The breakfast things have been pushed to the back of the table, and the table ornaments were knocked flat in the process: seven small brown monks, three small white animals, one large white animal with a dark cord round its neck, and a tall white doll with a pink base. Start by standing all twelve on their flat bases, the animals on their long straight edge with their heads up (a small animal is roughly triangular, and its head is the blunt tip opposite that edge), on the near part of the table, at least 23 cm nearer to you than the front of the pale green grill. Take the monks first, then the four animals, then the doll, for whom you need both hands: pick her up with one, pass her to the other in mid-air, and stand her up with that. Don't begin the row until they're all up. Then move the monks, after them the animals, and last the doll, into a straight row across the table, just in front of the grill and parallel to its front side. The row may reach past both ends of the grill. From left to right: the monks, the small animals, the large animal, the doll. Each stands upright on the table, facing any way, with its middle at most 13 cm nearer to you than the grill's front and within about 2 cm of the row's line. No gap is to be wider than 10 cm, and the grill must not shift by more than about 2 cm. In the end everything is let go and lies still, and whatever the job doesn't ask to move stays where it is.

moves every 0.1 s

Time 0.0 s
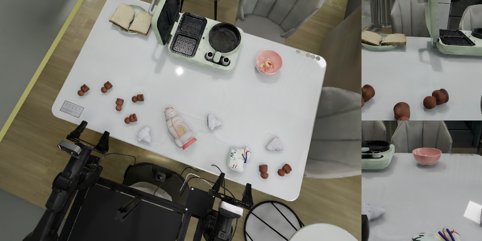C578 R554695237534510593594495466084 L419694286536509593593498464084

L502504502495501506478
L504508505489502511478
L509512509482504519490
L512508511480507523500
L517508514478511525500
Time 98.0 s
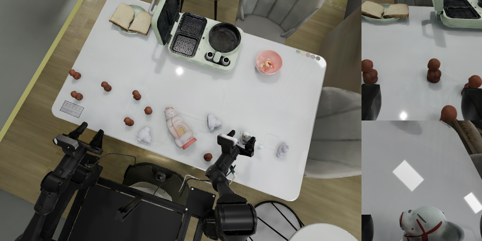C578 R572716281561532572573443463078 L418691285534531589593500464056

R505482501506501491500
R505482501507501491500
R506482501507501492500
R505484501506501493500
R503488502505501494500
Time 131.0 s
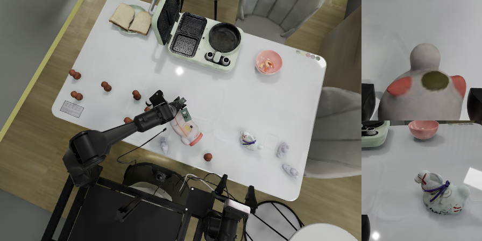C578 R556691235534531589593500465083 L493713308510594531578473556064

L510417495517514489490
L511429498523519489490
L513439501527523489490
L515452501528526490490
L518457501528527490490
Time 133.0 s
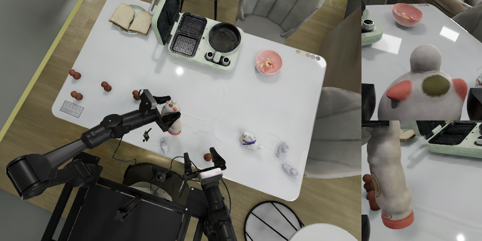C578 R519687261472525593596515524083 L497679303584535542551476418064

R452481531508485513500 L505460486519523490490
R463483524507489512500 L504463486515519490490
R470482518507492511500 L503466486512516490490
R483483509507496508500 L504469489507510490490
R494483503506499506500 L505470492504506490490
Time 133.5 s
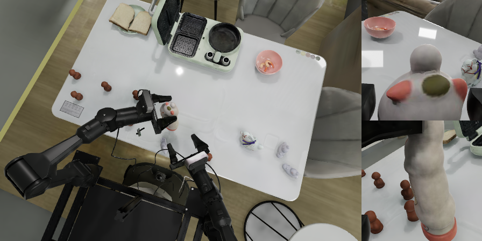C578 R502688272453520586588524542083 L496676300592529526530492405064

R501482501506501505500 L506470495502504490490
R503482500505502505500 L506470496501503490490
R503482500505502505500 L506469496501503490490
R504482500505502505500 L507469496501502489490
R503484500505501504500 L506472497500502490490
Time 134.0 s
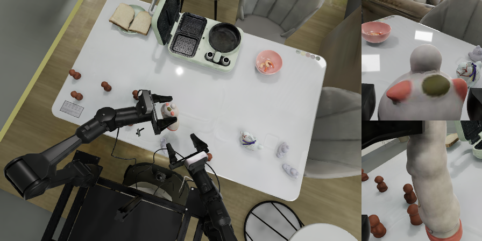C578 R502686272453517587587525542083 L497672299593526524527493404064

R503488499504501503500 L504479499500500492490
R503493500 L502487500499500495490
R502497500 L501495501
hold
hold
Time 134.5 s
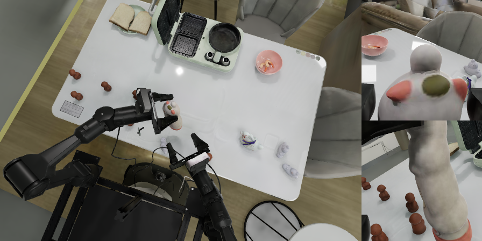C578 R502683272453514587587526542083 L498668299595521524526491404064

hold
hold
R499503506500500495500
R498504512501500491500
R496505520503500486500
R495509524503499483500
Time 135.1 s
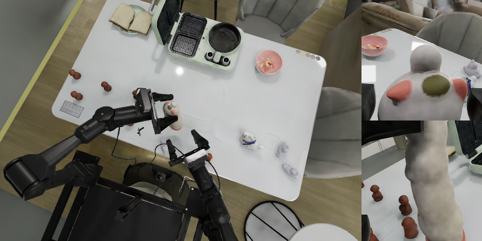C578 R502683276455514588589517543083 L498668299595521524526491404064

R492510528503499481500
R490510530504498481500
R486508534504498485500
R482505536504498491500
R482503533503499496500
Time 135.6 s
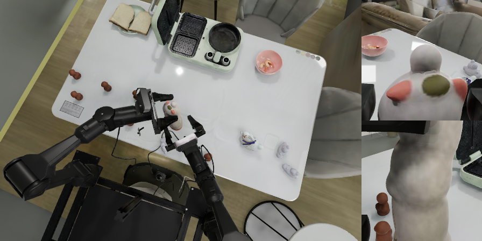C578 R498686290457519588590498544083 L498668299595521524526491404064

R482500529503499498500
R485499522
R487499517
R491499509501499500460
R494498503501499500460
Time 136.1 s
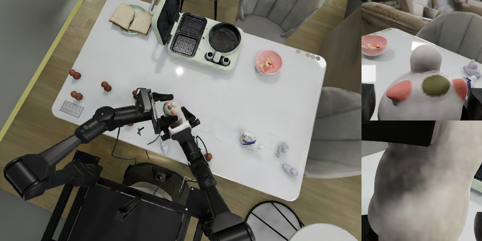C578 R494689299457519588590497544065 L498668299595521524526491404064

R496496499501499500460
R497496499501499500460
R497496499501499500460
R497496499502499499460
R497496499
R497496499
R498496500
R499496500
R499497500
R499497500
R499497500
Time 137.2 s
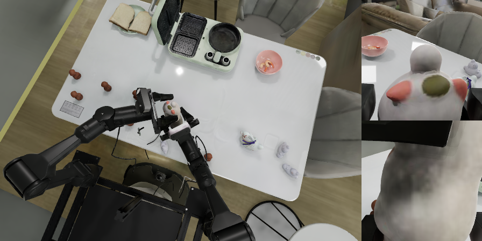C578 R494689299457519588589497544061 L498668299595520524526492404064

R499497500
R499498500
R499498500
R499498500
R499498500
R499498500
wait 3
R501481503507501505490 L498511500501500504515
R503462506513502509490 L497521499502501508515
R502465507512502509490 L486515499501500506512
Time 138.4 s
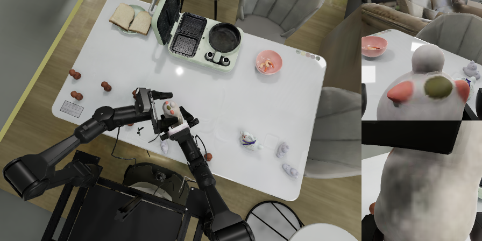C578 R493687299457515589589493545061 L497667299595521524526491404077

R502470506510502510490 L475510500502501505500
R502477506507502509490 L459506498501500504500
R502483505505502508490 L449506496500500504500
R502487507504502509490 L440512489500497505500
R502489508504502509490 L435518484500493505500
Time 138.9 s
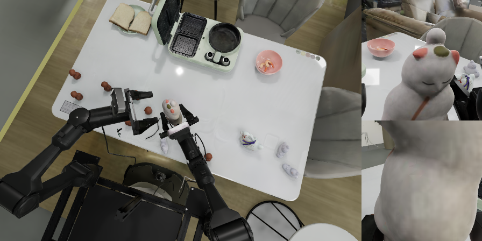C578 R493686301458511590590493543061 L478662296595518527529492405077

R502498515505504510490 L438528485504483504500
R502506521506505511490 L443536489508475502500
R503514526508507511490 L446543498511469503500
R503517528509508511490 L445545506511466505500
R504514522509507510490 L442547509507466508500
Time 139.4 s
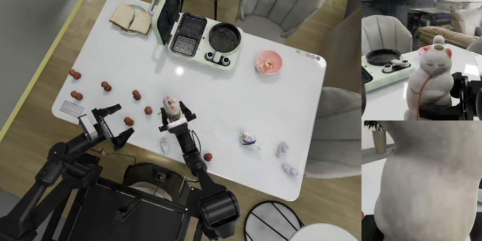C578 R493700310463508593593496537061 L454667289580507560559505420077

R504510516509505509490 L441549508504468511500
R504503509508503508490 L439551507497470512500
R503496505508502508490 L439552505492472512500
R503489503508501508490 L440554503484473512500
R502483503510501508490 L441555502480474511500
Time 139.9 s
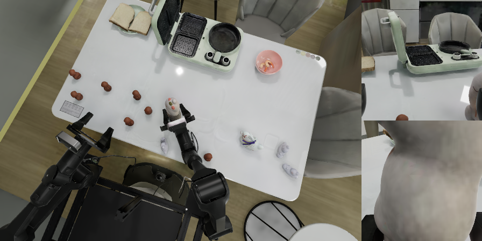C578 R493716312466514593594496535061 L431676288553506585585504447077

R502476503511501509490 L452552498478481510500
R503472503511501509490 L474541498485488513500
R503477502509501508490 L484534494488493514500
R503485502507501508490 L493522497494497515500
R503492502506501507490 L497516500497499515500
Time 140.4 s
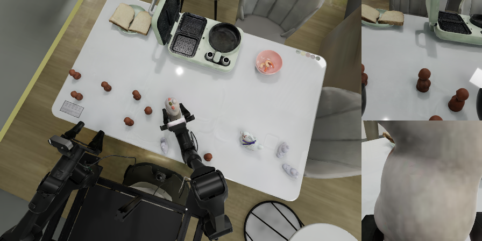C578 R493716313466512593594496534061 L418688284537527589593488465077

R504505499501501505524 L500513504499500515500
R506518495496501504524 L500510506501500515500
R509515487494501503519 L500510507501500514500
R511504480495501503500 L499509508501501513500
R511497473494501503500 L499508508501500511500
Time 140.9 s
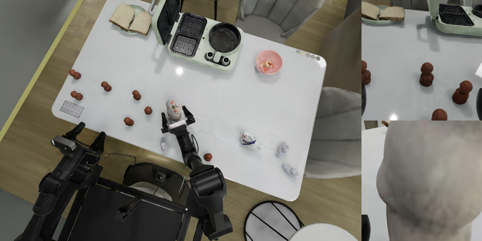C578 R494721309466516593594496535083 L419689284536529589593494464077

R511491471494500503500 L498507506500500508500
R509490473495500503500 L498505504500500506500
R508493476494499503500 L498504503500499504500
R505499483494499503500 L498502502
R504504489494500503500
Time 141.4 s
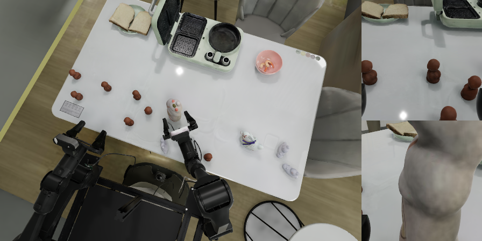C578 R496715302465517592593496536083 L419690285534531589593501464077

R503508492494500503500
R503509493494500503500
R504509493494501503500
R504509493494501503500
R502507495495500503500
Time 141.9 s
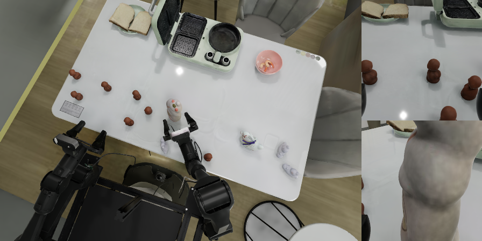C578 R496716301465519592593497536083 L419690285534531589593500464077

R502504497497500502500
R501502498
R501501499
hold
hold
hold
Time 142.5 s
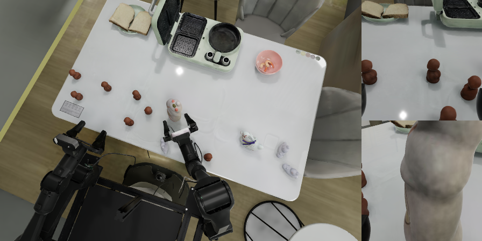C578 R496718300465520591593500536083 L419690285534531589593500464077

R505494490 L495502508494496503484
R508488479 L490504516488492507484
R514483464 L480507529481486509492
R518481453 L472511538475481510500
R523478447500501501500 L465515546473480509500
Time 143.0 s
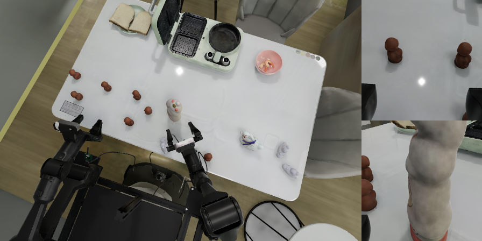C578 R501711287465521591593500536083 L412694295514555582598503481062

R527476446499502501500 L461516550472481507500
R530466454502504503500 L459517553475484503500
R532461461503505504500 L458516555477486500500
R533456468505507504500 L458517555481490499500
R535455472505508503500 L459516554484493497500
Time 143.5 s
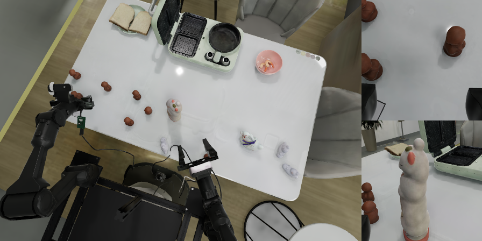C578 R515690268470509595596503529083 L394703321496581559600504502062

R540461472503512501500 L459515552489495497500
R545469470500514500500 L460514552491496496500
R550484466495519499500 L461511552495498496500
R554493465492523499500 L462506552498500496500
R554511464486525498500 L469500543501501497500
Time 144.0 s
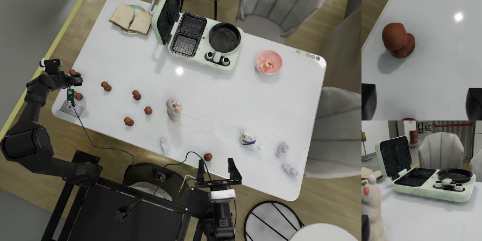C578 R535675252495502600600501505083 L374716346495587549600501508062

R553524463483527500500 L476496534502502497500
R547540466478526502500 L491487517502502498500
R541548469476524503500 L501479504502502498500
R532543475479519504500 L508473496502501498500
R525537479483516505500 L509471495502501498500
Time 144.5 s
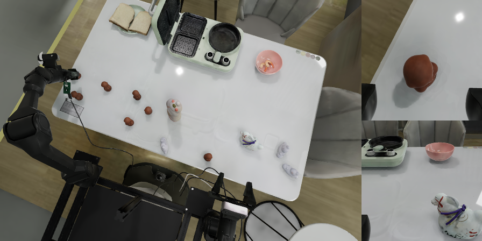C578 R552686237529521593596500470083 L368721354496587548600500507062

R516526488487510504500 L509471494503501498500
R509518496490505503500 L509472494503501498500
R504513502492501502500 L507473495503501499500
R502510504493500502500 L505478496
R501510504493500501500 L503486498
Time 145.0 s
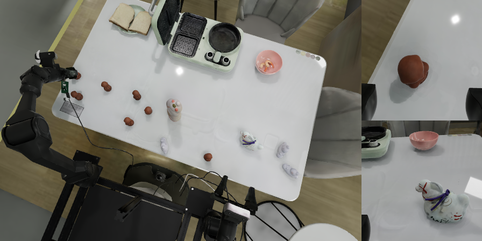C578 R555689234534525591593501464083 L370715353498587550600499506062

R501511504493500501500 L501494499
R501510504493500501500
R501507503495500501500
R500504502497500501500
hold
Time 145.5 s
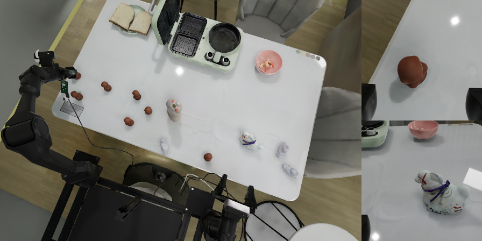C578 R555691235534531589593500464083 L370714353498586550600499506062

hold
hold
R500498500
hold
hold
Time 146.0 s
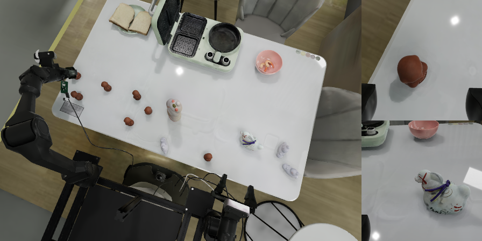C578 R555691235534531589593500464083 L370714353498586550600499506062

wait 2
L497509505
L494518510500500501500
L491531515
L490540518499500502500
L492539519
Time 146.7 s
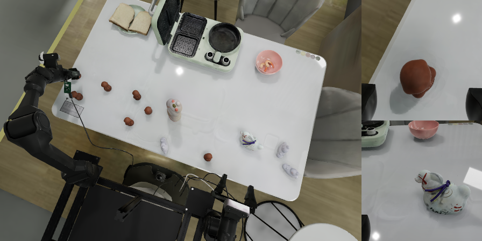C578 R555691235534531589593500464083 L368725356498587549600499506062

L495535519
L498526517
L499520515
L501510511502501501460
L502503508502501501460
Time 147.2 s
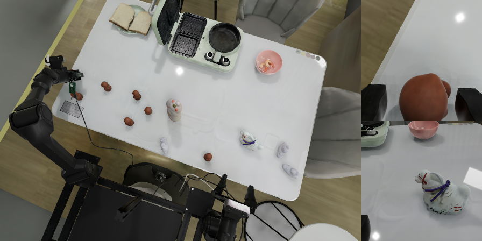C578 R555691235534531589593500464083 L366735360497587549600499508042

L502499506501501501460
L502498505501501501464
L502498505501501501464
L502498505501501501464
L502490503
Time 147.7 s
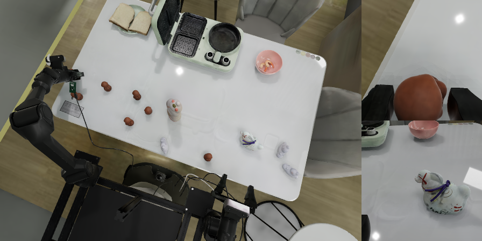C578 R555691235534531589593500464083 L366735361497587549600499507036

L501483500
L501485499
L501488499
L500492499
L500494499
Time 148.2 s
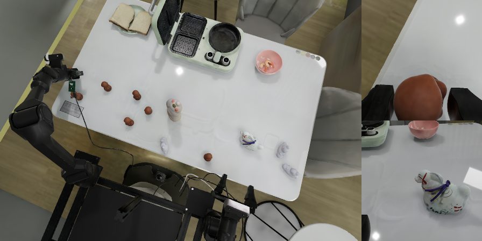C578 R555691235534531589593500464083 L366733361497587549600500507036

L501494499
L501494499
L500495500
L500497500
hold
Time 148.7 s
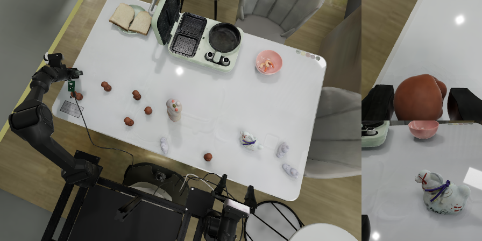C578 R555691235534531589593500464083 L366731361497587549600500507036

hold
L504487503499500499490
L507475507
L521478520498502498490
L532487532498504498490
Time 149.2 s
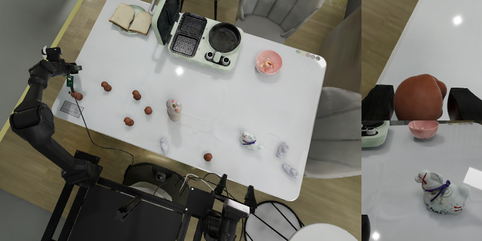C578 R555691235534531589593500464083 L370724365498587549600499506036

L544495543497504498490
L549500547497504499490
L550499548
L549495548500501501490
L541497542502499501490
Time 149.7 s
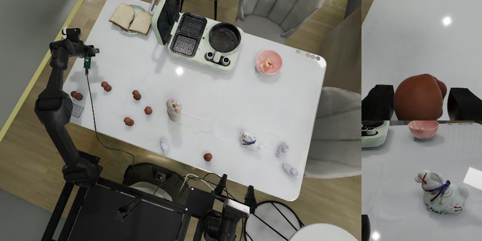C578 R555691235534531589593500464083 L390722386501588548600499500036

L534501535503498502490
L521511524503498502490
L509519515503498502490
L500520508502499501490
L496515507503499501490
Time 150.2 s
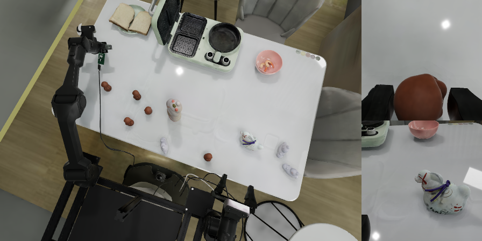C578 R555691235534531589593500464083 L399730393500587549600499502036

L497510505503500501490
L497507504503500501490
L497504503503500501520
L497501503502500501520
L497498503502500502517
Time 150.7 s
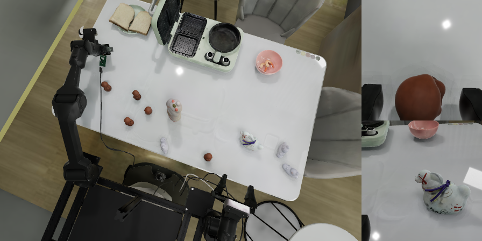C578 R555691235534531589593500464083 L399734394500587549600499502054

L497497503
L497496503
L498496503
L498496503
L498496503
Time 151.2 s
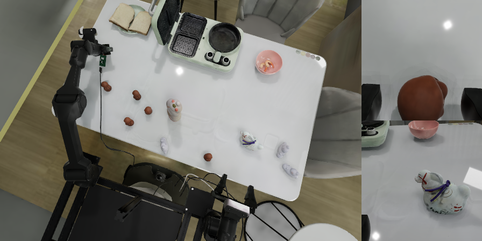C578 R555691235534531589593500464083 L398734394499587549600500502055

L499497502
L499498501
L500498501
hold
hold
L500487493
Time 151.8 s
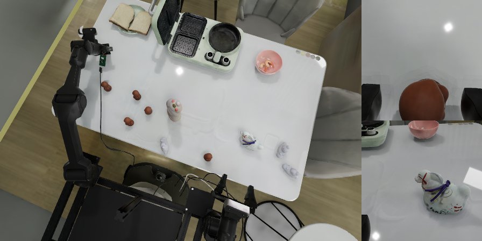C578 R555691235534531589593500464083 L398733394498587550600501502055

L500475486499500500500
L498460474498500499506
L496450465498499499506
L486465448495497499500
L477484436492495499500
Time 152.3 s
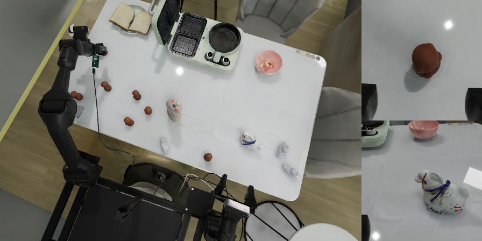C578 R555691235534531589593500464083 L397716381497588548600501504061

L468506428489493499500
L465518425488491498500
L466521425489490497500
L468520424491489497500
L470517426493488497500
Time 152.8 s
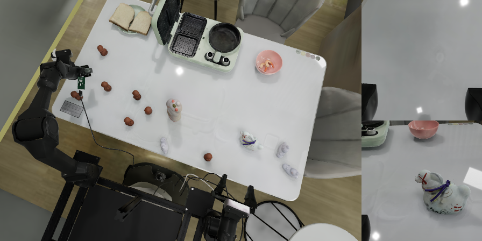C578 R555691235534531589593500464083 L383717349493593537598501518061

L470516428494488497500
L476515439495489498500
L481514448496490498500
L490514468496493497500
L495515484496496497500
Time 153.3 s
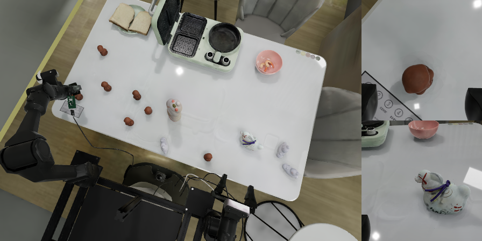C578 R555691235534531589593500464083 L375716329488592536595501530061

L499516493495498497500
L501517495495499497500
L501518495494499497500
L501518495494499497500
L501517495495499497500
L501513496496500498500
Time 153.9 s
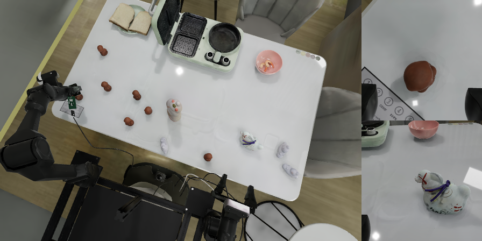C578 R555691235534531589593500464083 L374719328489593534595500532061

L501507497497500499500
L500503498
hold
hold
hold
L498509501
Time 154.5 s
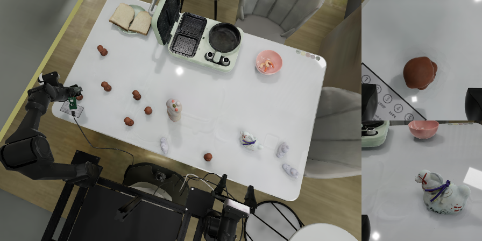C578 R555691235534531589593500464083 L374720328490594532595499532061

L496518503
L495526506
L495530508
L496527509
L497524509
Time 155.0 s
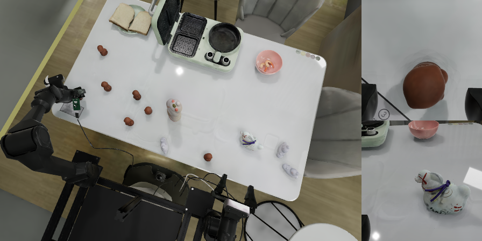C578 R555691235534531589593500464083 L373731329490595530595500531061

L498518508
L498514508
L499507506502500501460
L500502504502501501460
L501498503502501500460
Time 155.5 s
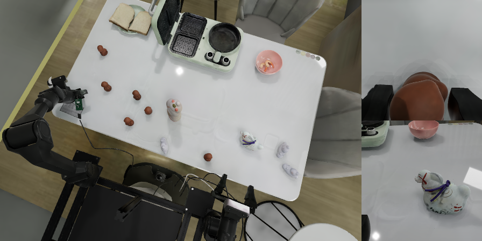C578 R555691235534531589593500464083 L372737330490595531595500532037

L501498503502501500464
L501498502502500500464
L500498502502499501464
L500490502
L500481502
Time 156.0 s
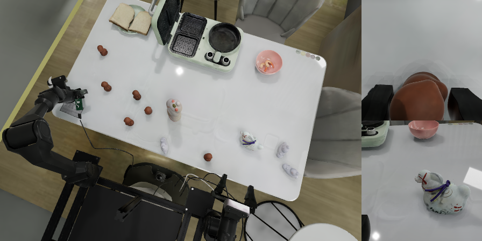C578 R555691235534531589593500464083 L372737331490594532595499532037

L500483502
L500486502
L499491502
L499492502
L499493503
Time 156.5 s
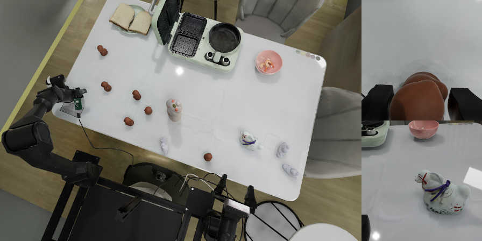C578 R555691235534531589593500464083 L372734331490594531595499532037

L500493503
L499494502
L499496501
L500498501
hold
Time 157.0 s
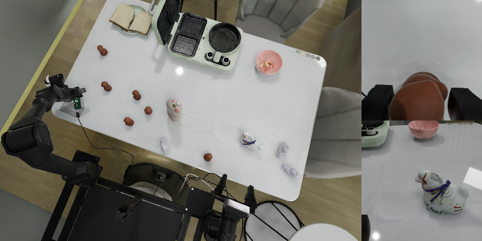C578 R555691235534531589593500464083 L372732331489594532595500532037

hold
L503487504
L506473508500501499490
L521475526498503499490
L534484542496504499490
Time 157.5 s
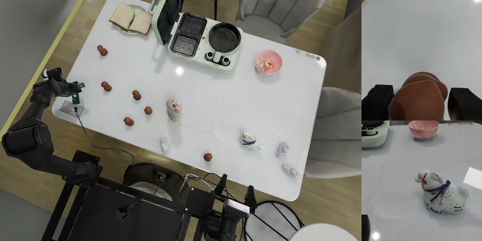C578 R555691235534531589593500464083 L374726335490594533595499531037

L544491554496503500490
L548496558496502500490
L549495559498500501490
L549492560500498502490
L549489559504496503490
